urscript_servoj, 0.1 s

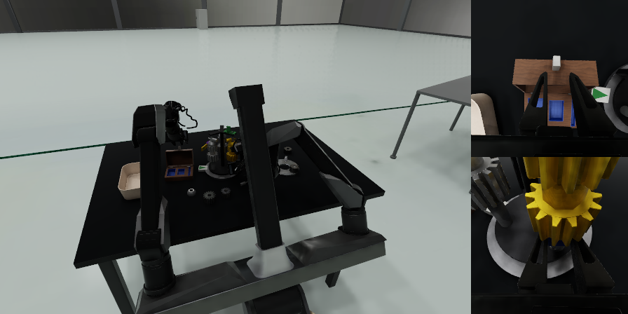R joints 53 123 -48 -86 -43 -11, 398 -16 56, 93 17 -34, 18 -98 -1, 22. L joints -19 108 -110 31 9 0, 526 209 128, 56 -11 -82, -19 -98 0, 24. Camera -512 246 680, 81 -25 -53, -29 -96 0
servoj([0.9211, 2.1410, -0.8314, -1.4951, -0.7497, -0.1979]) # right
rq_move(195) # right
servoj([-0.3246, 1.8827, -1.9266, 0.5450, 0.1619, -0.0026]) # left
rq_move(190) # left

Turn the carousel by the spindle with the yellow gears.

servoj([0.9267, 2.1306, -0.8094, -1.4894, -0.6980, -0.2094]) # right
rq_move(211) # right
rq_move(189) # left
